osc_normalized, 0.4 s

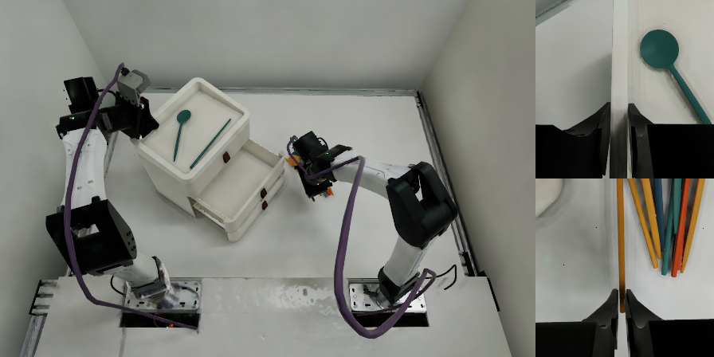R 296 -111 60, 33 7 -94, 34 -94 5, 4. L 392 333 267, 71 -48 -51, -56 -83 1, 16. Camera -182 37 964, 50 -1 -87, 0 -100 2

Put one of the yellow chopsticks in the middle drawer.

[0.067, -0.029, 0.239, 0.005, -0.026, -0.441, 1.00, 0.000, 0.000, 0.000, 0.000, 0.000, 0.000, 1.00]
